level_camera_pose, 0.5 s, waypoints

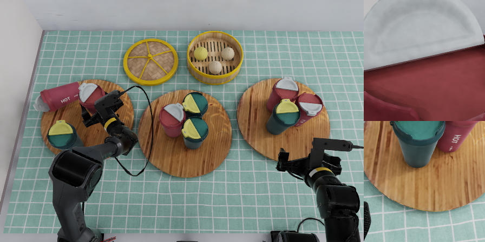R 322 747 217, 11 74 66, 99 -5 -11, 99. L -316 860 448, -61 19 77, 79 5 61, 77. Camera 969, -1 92 39, 100 1 0
R580687304511574566599495489099 L421715362439519577579505561077

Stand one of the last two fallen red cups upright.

R580687304511574566599495489100 L421717363440519578580505560066
